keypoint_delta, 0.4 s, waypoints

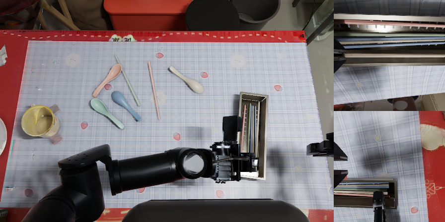R 405 727 106, -26 97 4, -95 -26 14, 15. L 275 847 88, 65 75 8, 76 -64 -12, 6. Camera 908, 0 96 29, 100 0 0

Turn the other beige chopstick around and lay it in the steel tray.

R500500500505502499496499500 L507521500506494498490506501
